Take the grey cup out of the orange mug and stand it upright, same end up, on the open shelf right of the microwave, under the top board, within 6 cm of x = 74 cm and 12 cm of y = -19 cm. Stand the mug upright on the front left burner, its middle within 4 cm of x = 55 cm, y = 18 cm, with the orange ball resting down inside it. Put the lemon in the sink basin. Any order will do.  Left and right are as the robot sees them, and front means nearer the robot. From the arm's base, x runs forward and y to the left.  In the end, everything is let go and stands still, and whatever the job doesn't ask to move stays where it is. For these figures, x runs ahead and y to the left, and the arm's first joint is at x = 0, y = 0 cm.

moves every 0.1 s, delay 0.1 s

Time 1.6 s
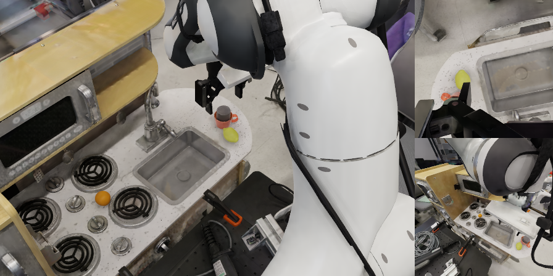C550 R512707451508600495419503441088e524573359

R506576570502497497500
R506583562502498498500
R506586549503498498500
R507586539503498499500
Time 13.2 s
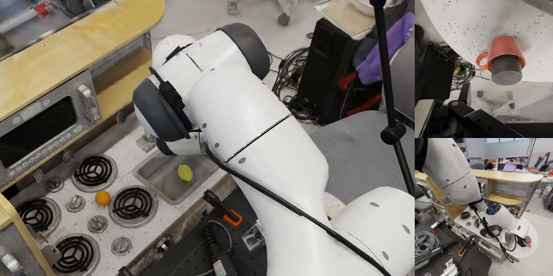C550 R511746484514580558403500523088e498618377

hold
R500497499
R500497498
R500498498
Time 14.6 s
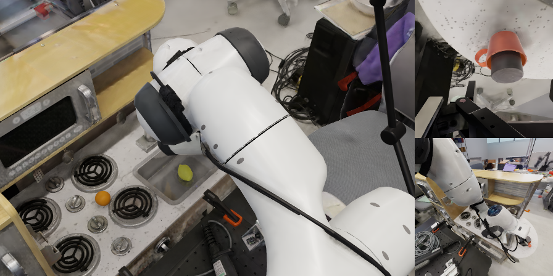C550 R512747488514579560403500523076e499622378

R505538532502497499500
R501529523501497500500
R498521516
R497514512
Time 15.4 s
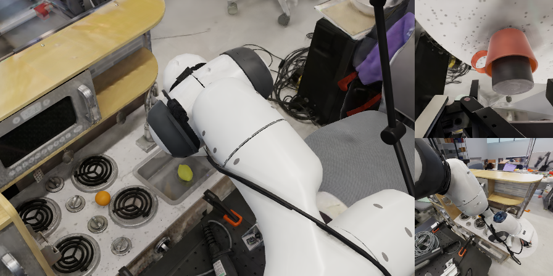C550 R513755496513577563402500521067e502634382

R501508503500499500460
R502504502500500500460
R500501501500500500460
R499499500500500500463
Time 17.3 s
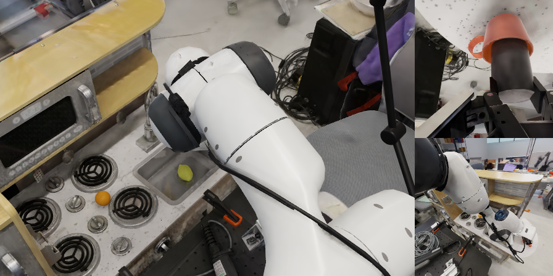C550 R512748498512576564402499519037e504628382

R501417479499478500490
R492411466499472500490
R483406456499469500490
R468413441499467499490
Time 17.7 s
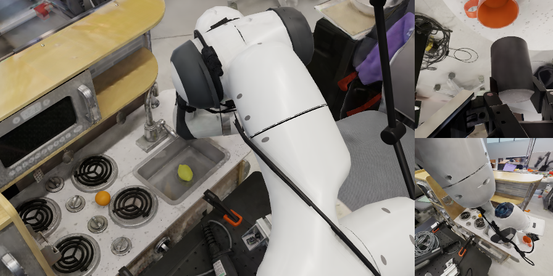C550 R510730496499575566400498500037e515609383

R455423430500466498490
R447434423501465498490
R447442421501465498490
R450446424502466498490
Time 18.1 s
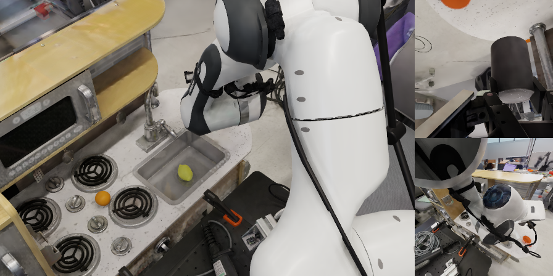C550 R495710480476575562406497467037e531588377

R455446428503467497490
R456449439504468497490
R455453448503470497490
R458467474502481497490
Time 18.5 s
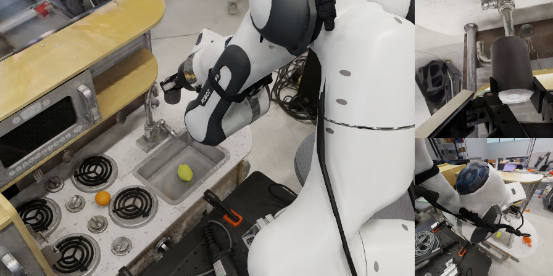C550 R476698460455573551423497436037e540578370

R461479498502490497490
R462492520502497498490
R459499534
R460504544
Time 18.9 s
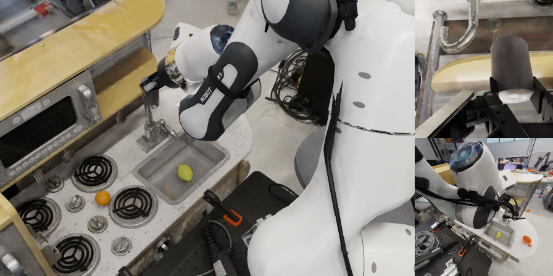C550 R463692455450574545432498426037e542576368

R463509549
R472513543
R481514537
R491510528
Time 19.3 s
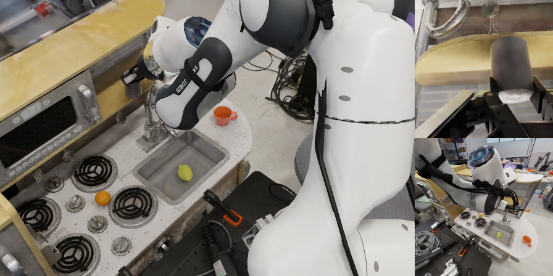C550 R452695464450574544432497427037e537581373

R497504521
R502501516502500498490
R504501513502500498490
R504501511502500497490
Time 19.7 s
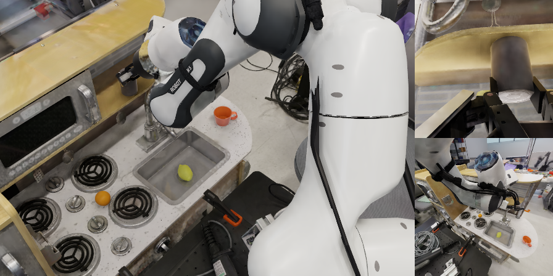C550 R449696467449573545432497427037e535585376

R504501511502500497490
R504501509
R502501506
R502501503
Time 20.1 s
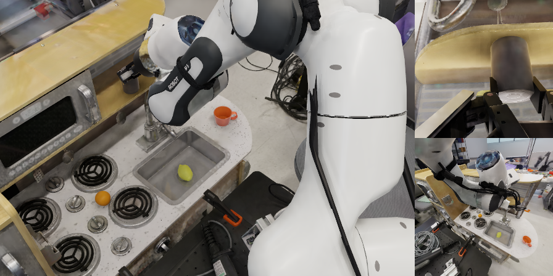C550 R450696469450574546432499427037e534585376

hold
hold
hold
hold
R500501499500500500540
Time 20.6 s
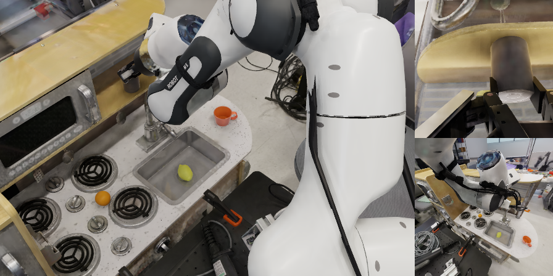C550 R450696470451574546432500427037e534586376

R500501499500500500540
R500501499500500500540
R499498499500500501540
R507493492500500501534
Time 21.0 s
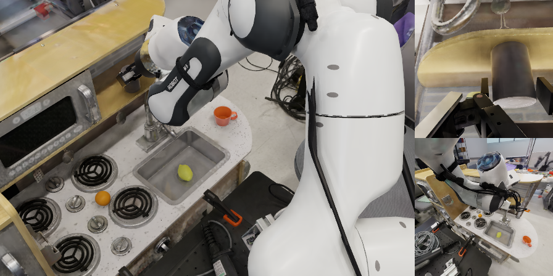C550 R451698470451574546432500427058e534586376

R516490484501500501525
R536488468501500501517
R556486453501500501508
R568496459498508501500
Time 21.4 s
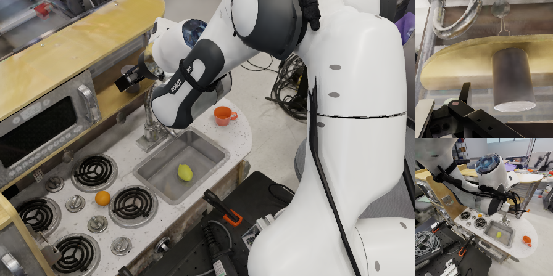C550 R454698467451574546431500427088e535585376

R572506470495516501500
R563517489492524502500
R550524503491529503500
R539528513491532504500
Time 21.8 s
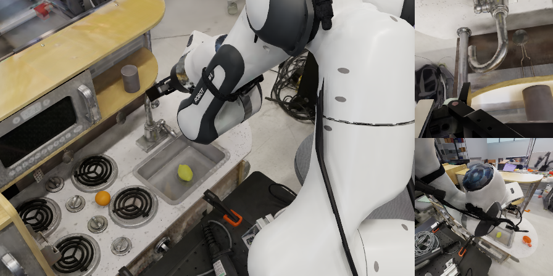C550 R476704463459576550420496439088e538580372

R533530520491534505500
R531534524491534506500
R531538529491535506500
R533541533491535506500
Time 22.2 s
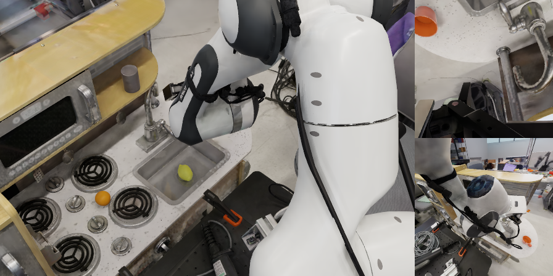C550 R488713468475581553405490470088e530583373

R533542535490535505500
R531544536491535505500
R530545537491535505500
R527547537491535505500
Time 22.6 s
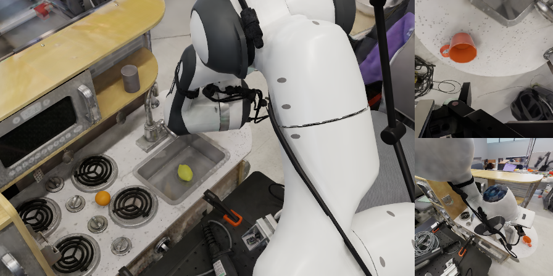C550 R501725476491586550401486505088e520591376

R525550538492535505500
R522552537492534505500
R519554536493533504500
R512547530495528503500
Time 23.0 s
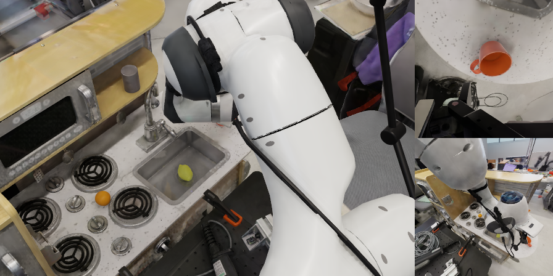C550 R509738484503591542409485540088e511604379

R507540525496522502500
R502527518498514501500
R501516512500509501500
R501508507500506501500
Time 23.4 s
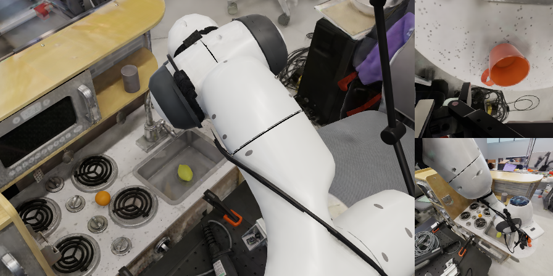C550 R512748490510593536419487556088e505617381

R502504503500504501500
R502503501499504501500
R502503500499504501500
R502503500499503501500
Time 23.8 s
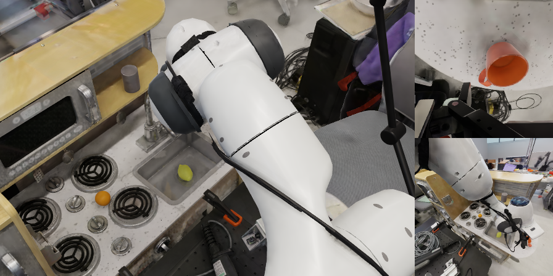C550 R511749491510593536420486558088e504619381

R502503500
R501502499
hold
hold
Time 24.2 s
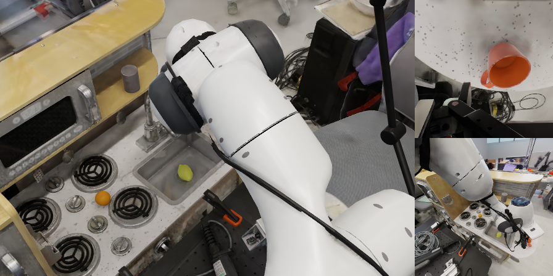C550 R512750491511593536421486560088e504620381

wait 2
R501510506501502501500
R501520511502504501500
R502533517502504501500
R502543520502504501500
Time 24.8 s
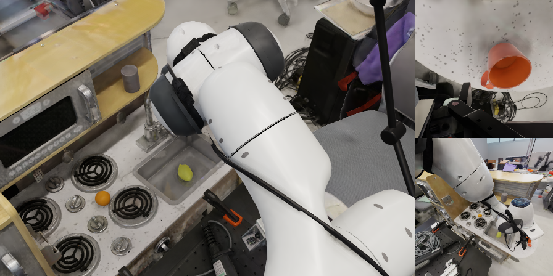C550 R512752492511593536423485562088e504622382

R502540519502502501500
R502534517
R500521513
R498510510
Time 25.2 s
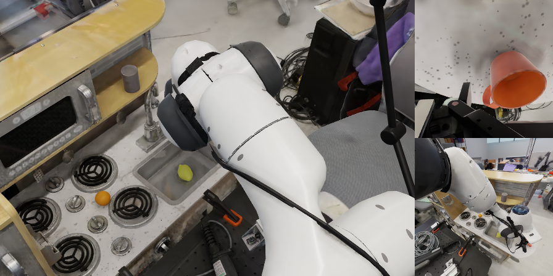C550 R514763496512592536425484564088e506633384

R496503507
R496500505
R498500502500500500460
R500501500500500500460
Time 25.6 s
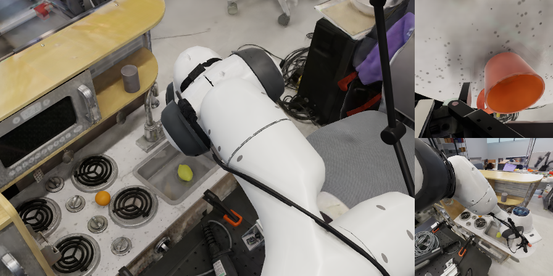C550 R513764498511592538425483563086e507636385

R501502498500500500460
R502502498500500500460
R502501499500500500460
R501500499500500500460
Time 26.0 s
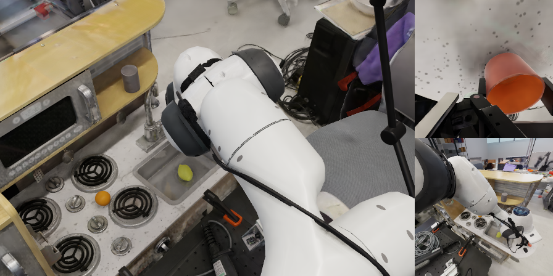C550 R513764498511592537425483564058e507637385

R501501499500500500460
R500501499500500500460
R502489497500499500490
R503478496500497500490
R502455488500495500490
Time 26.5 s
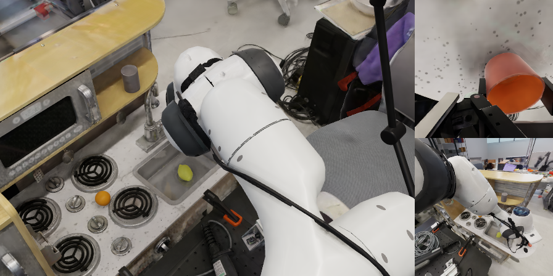C550 R513764498511592538425483564058e507635385

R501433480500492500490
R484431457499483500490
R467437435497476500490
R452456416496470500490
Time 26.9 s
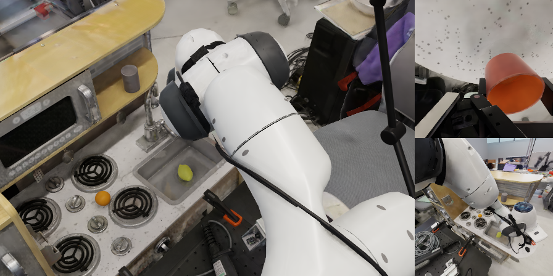C550 R512752497508591541420482557057e508625384

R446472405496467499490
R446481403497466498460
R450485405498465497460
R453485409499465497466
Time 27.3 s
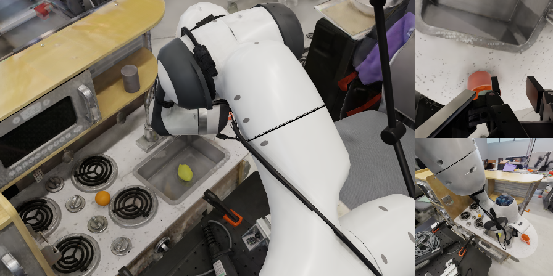C550 R494746476496592539407482531030e509607380

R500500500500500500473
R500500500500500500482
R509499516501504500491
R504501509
